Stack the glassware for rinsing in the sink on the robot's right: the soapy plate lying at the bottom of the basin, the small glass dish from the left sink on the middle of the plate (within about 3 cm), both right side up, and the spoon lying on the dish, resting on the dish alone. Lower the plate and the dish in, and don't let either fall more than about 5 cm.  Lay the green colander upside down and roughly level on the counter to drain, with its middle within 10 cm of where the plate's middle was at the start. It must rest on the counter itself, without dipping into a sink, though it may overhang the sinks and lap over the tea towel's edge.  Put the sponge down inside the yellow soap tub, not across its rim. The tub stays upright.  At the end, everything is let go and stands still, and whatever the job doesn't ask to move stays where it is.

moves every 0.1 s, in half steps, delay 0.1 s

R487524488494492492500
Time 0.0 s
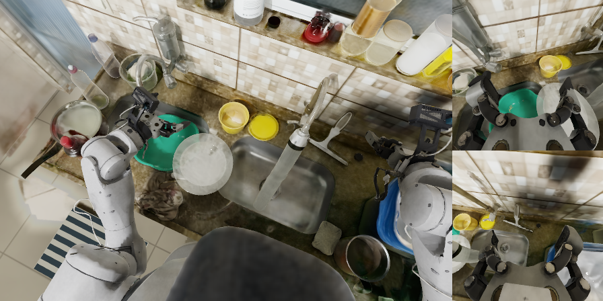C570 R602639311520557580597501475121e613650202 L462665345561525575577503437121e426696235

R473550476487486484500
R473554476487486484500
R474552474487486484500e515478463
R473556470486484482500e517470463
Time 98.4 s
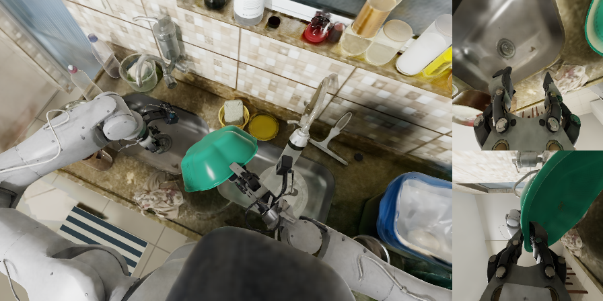C570 R502657298434498575498600500006e610646211 L441695325516598511556500417058e374622266

R489504509500504500495 L485496506
R489504509 L485496506498498501500
R493502505500502500495 L491496504
Re497512499 L498498501
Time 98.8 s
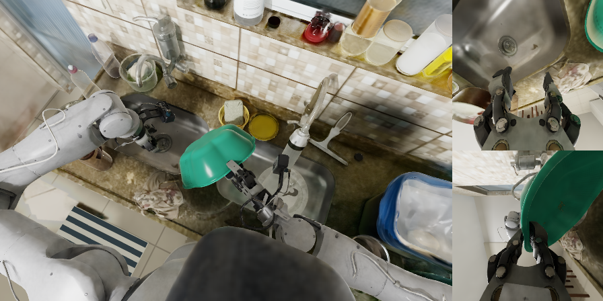C570 R500658300436499577498600500006e609647213 L438695326515598511557500418058e374622265

Re498510496
hold
hold
hold
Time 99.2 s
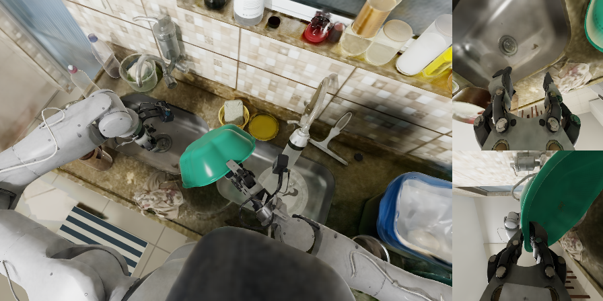C570 R500658301436499577499600500006e608648214 L438695327515598511557500418058e374622265

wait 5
R492510506
R483518511
R484526509
R489528505
R505532485497500499514
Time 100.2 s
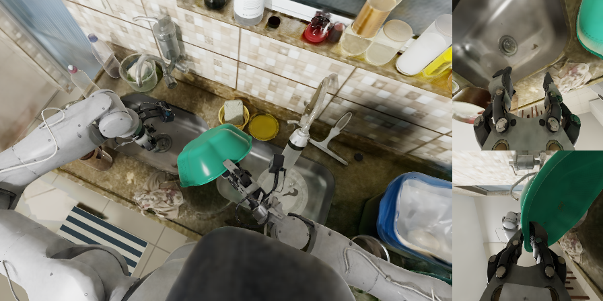C570 R497662302436499577498600500006e607650215 L438695326515598511557500418058e374622265

R517534467497500497505
R524534464494500496506
R526536470494502496500
R528538469493502494508
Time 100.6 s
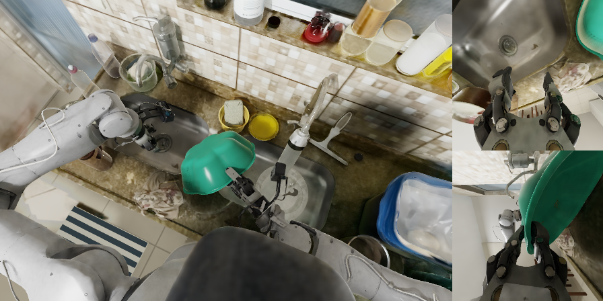C570 R500667296436501577500600499013e609651211 L438695326515598511557500418058e374622265

R529544466491500495507
R528552469491500493512
R528556473491502493509
R518560480491502493514e504514472
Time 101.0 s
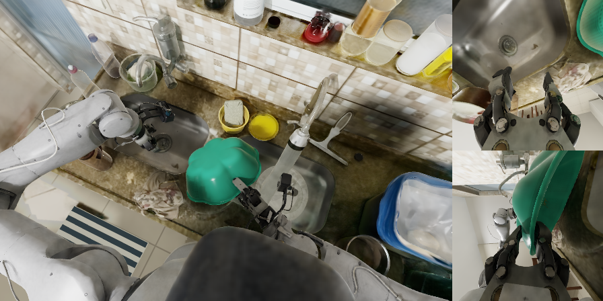C570 R506676289436508577505600494027e612651203 L438695326515598511557500418058e374622265

R512562487489500494510e499518481
R507564495489500494516
R505564502491502493512
R495564504491500493519
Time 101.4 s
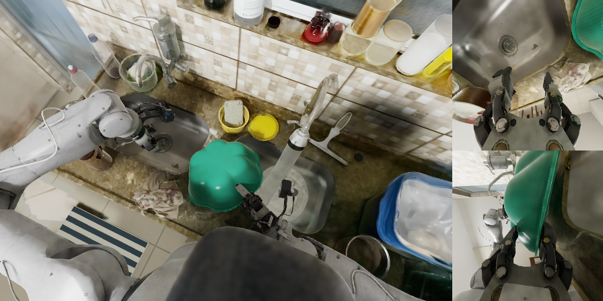C570 R508686288437514576508599488044e612653201 L438695326515598511557500418058e374622265

R490562508491500493514
R490562508493500492510
R492562506493500494500
R494556502493500494500
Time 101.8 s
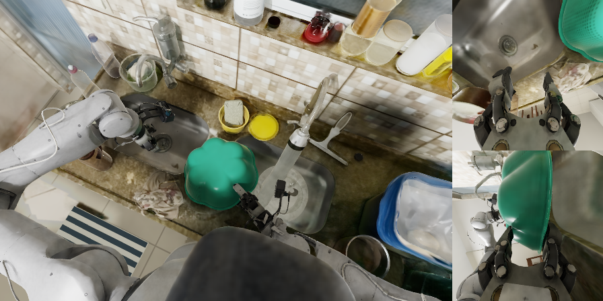C570 R506698290438521575513598483061e610656204 L438695326515598511557500418058e374622265

R496550502494500496500
R505532491491500493500
R514518481485500489500
R521504476485500489500e516484476
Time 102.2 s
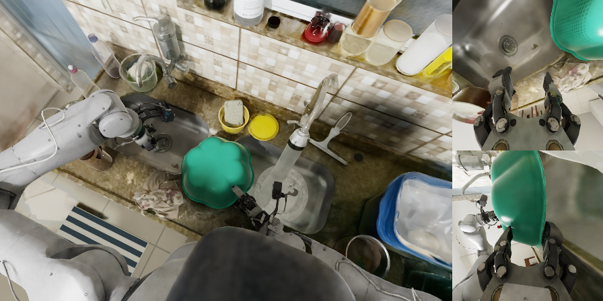C570 R507706288439530573518595476063e609657205 L438695326515598511557500418058e374622265

R523500478487500488500e515484474
R524502475484502487500
R522502476484500487500
R532482474490500491500
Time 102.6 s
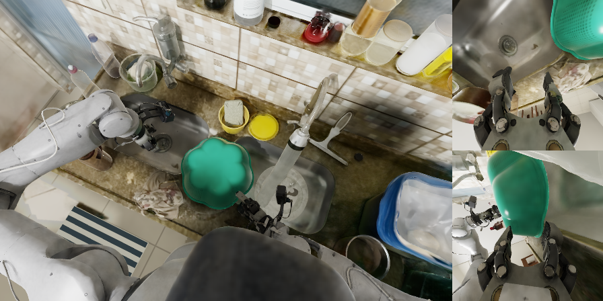C570 R510707284442542569526591467063e612654200 L438695326515598511557500418058e374622265

R544466469496500495500
R557448475497502497509
R565440480496502495509
R565434489498502494516
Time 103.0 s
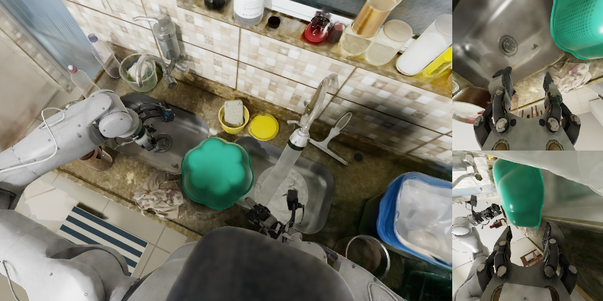C570 R518699277442547567529588463068e616647191 L438695326515598511557500418058e374622265

R564438493498502494512
R540464499501502497507
R519488503
hold
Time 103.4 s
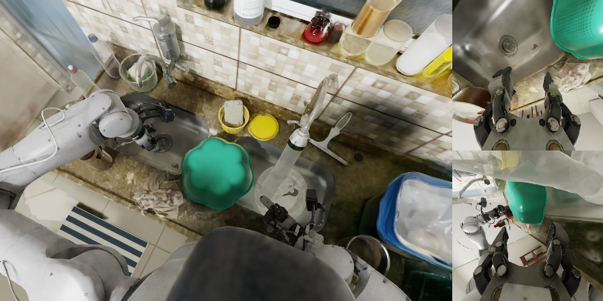C570 R528689276444549567531587462082e618639180 L438695326515598511557500418058e374622265

hold
hold
hold
hold
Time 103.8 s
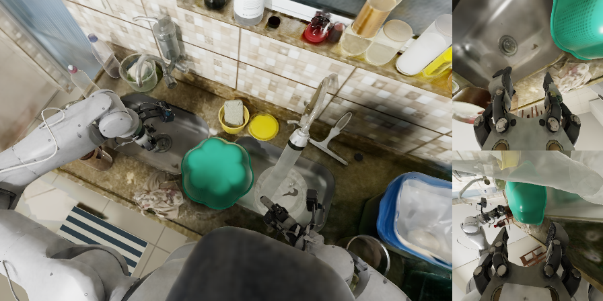C570 R528689276444549567530587462082e618639180 L438695326515598511557500418058e374622265

hold
hold
hold
hold
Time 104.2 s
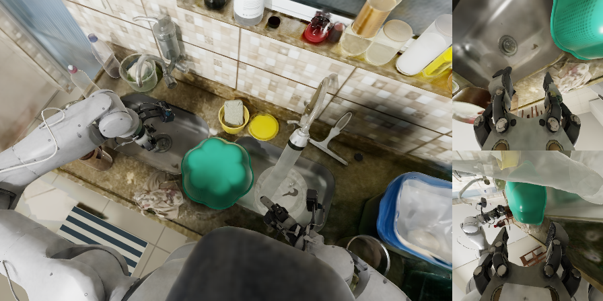C570 R528689276444549567530587462082e618639180 L438695326515598511557500418058e374622265

hold
hold
hold
hold
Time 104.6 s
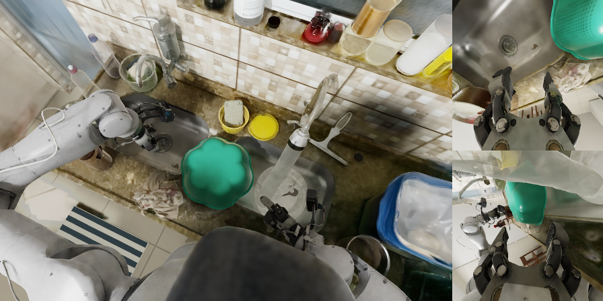C570 R528689276444549567530587462082e618639180 L438695326515598511557500418058e374622265

done
